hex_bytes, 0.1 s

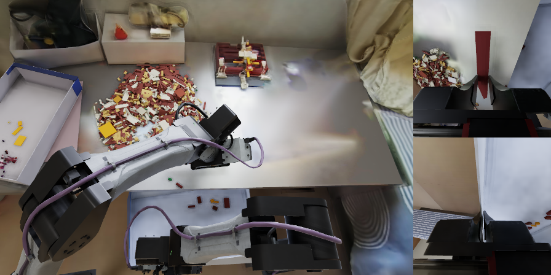R 63 796 27, 2 99 -13, -7 14 99, 3. L 68 675 296, 31 92 25, 10 23 -97, 27. Camera 726, 11 88 47, 99 -12 0

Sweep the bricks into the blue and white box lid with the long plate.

800800800800800800FFF7AD77681A7FB7F9804FFF
